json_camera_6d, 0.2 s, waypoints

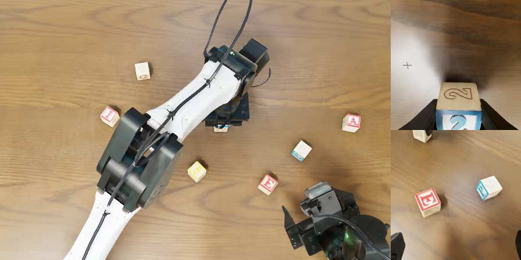R 218 138 815, -26 -52 81, 89 -45 -1, 89. L 58 -19 950, -2 35 94, 100 -1 3, 30. Camera 914, 0 -34 -94
{"right": {"position": [0.218, 0.138, 0.815], "rotation": [-0.372, -0.722, -0.583, 0.892, -0.451, -0.010], "gripper": 0.089}, "left": {"position": [0.058, -0.019, 0.950], "rotation": [-0.020, -0.935, 0.353, 1.000, -0.011, 0.026], "gripper": 0.030}}

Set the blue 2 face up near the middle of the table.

{"right": {"position": [0.218, 0.138, 0.815], "rotation": [-0.372, -0.722, -0.583, 0.892, -0.451, -0.010], "gripper": 0.089}, "left": {"position": [0.058, -0.019, 0.950], "rotation": [-0.020, -0.935, 0.353, 1.000, -0.012, 0.026], "gripper": 0.069}}
